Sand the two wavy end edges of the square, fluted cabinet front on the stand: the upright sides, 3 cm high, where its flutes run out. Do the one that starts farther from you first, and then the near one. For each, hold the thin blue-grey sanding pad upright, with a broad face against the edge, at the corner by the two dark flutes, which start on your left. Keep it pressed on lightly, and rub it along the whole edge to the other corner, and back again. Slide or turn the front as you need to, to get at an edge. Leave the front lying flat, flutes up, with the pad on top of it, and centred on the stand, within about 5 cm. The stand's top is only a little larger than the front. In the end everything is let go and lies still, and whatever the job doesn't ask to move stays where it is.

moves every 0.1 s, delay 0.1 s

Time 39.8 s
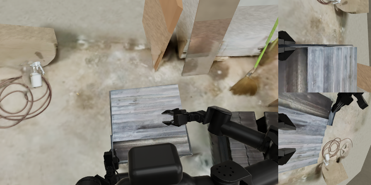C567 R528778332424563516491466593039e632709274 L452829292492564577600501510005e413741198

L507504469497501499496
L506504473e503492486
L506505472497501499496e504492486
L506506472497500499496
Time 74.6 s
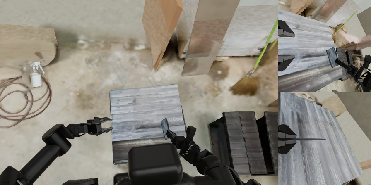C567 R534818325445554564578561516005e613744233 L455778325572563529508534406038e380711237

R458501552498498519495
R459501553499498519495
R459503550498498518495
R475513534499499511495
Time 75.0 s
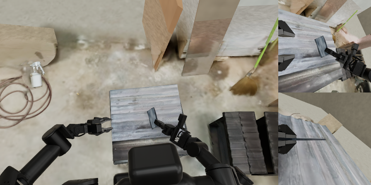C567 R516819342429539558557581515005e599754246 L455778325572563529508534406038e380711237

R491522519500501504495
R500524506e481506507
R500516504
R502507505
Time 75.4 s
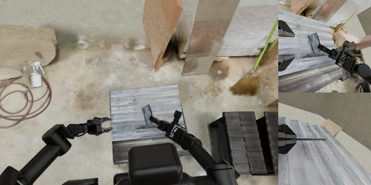C567 R513827346427536558553583515005e590758253 L455778325572563529508534406038e380711237

R503503505
R502500504
R502500504
R502500503
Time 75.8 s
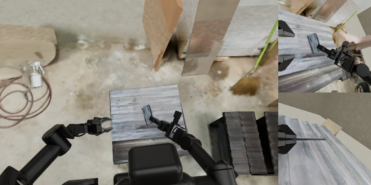C567 R513827346427536558553583515005e589758253 L455778325572563529508534406038e380711237

R502500503
R502500503
R502500503
R502500503
R502500503
R501500502
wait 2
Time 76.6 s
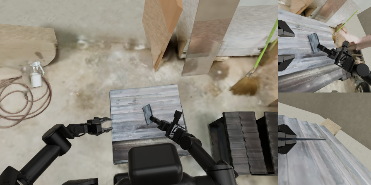C567 R514827347428536559554583515005e589758253 L455778325572563529508534406038e380711237

hold
R500500501500500500514
R500500500500500500512
R500500500500500500509
hold
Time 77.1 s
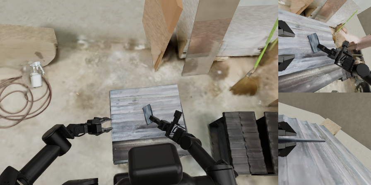C567 R514827347428536559554583515015e589758253 L455778325572563529508534406038e380711237

hold
hold
hold
R511496490
R523493481
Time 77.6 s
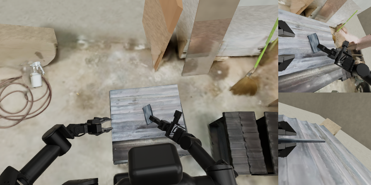C567 R514826346427535559553583516016e591757252 L455778325572563529508534406038e380711237

R521497483
R516491485499500499505
R515480485500499500505
R515472486500499500512
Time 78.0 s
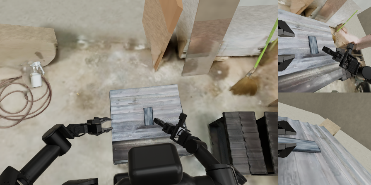C567 R522821341428536559554583516019e599754246 L455778325572563529508534406038e380711237

R510467489499500500510
R507462491500500500515
R507462491500499500511
R504478493500499500506
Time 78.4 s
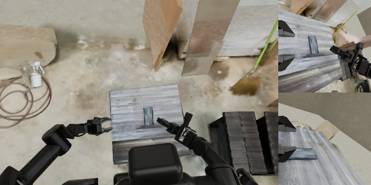C567 R526806338428536559554583515036e607750241 L455778325572563529508534406038e380711237

R502494496e501499494
R500502497e497502495
hold
R499500498
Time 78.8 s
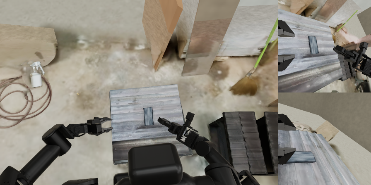C567 R526805337428536559554583515037e609748239 L455778325572563529508534406038e380711237

R500500498
R500501498
R499501498
R499501498
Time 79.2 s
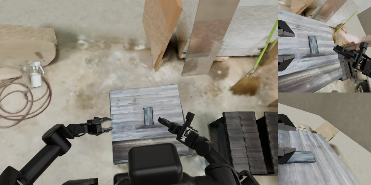C567 R527805337428536559554583515037e609748239 L455778325572563529508534406038e380711237

R499501498
R499501498
R499501498
R499500498
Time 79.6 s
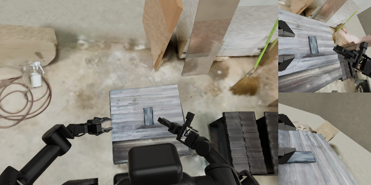C567 R526805337428536559554583515037e609748239 L455778325572563529508534406038e380711237

hold
hold
hold
hold
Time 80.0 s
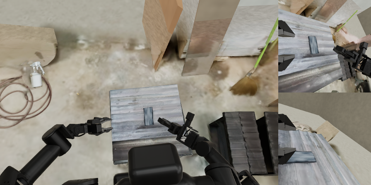C567 R526805337428536559554583515037e609748239 L455778325572563529508534406038e380711237

hold
hold
hold
hold
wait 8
done
